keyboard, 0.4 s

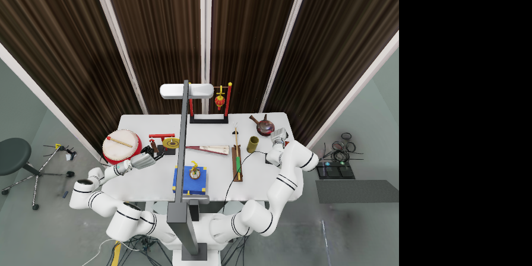R 431 1125 616, 23 97 -11, 0 11 99, 4, tips -7 98 107, -25 106 140, -23 74 84, -38 78 71, -54 82 61. L -241 1003 539, 40 31 86, 89 -37 -28, 90, tips -3 76 137, 9 151 150, 15 79 82, 32 81 74, 49 84 68. Camera 1309, -2 85 53, 100 2 0

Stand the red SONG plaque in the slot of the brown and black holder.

R> d2 r7 w24 i2 e5 j3 x4 L> z5
